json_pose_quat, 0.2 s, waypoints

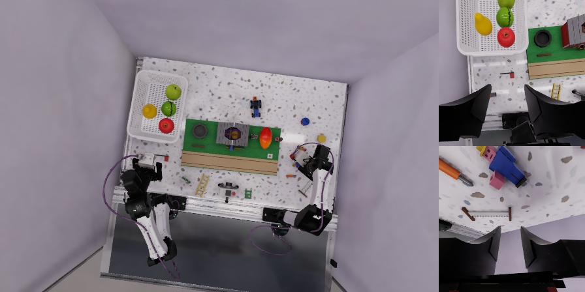R 243 -429 61, -11 -14 -98, 84 -55 -1, 38. L 205 348 242, 74 -3 -67, -6 -100 -2, 67. Camera 274 52 1429, 4 1 -100, 13 -99 -1
{"right": {"position": [0.243, -0.429, 0.061], "rotation": [0.038, 0.876, 0.474, -0.081], "gripper": 0.038}, "left": {"position": [0.205, 0.348, 0.242], "rotation": [0.002, 0.912, -0.030, 0.408], "gripper": 0.067}}

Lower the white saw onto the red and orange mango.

{"right": {"gripper": 0.037}, "left": {"position": [0.205, 0.337, 0.238], "rotation": [0.031, 0.907, -0.055, 0.417]}}
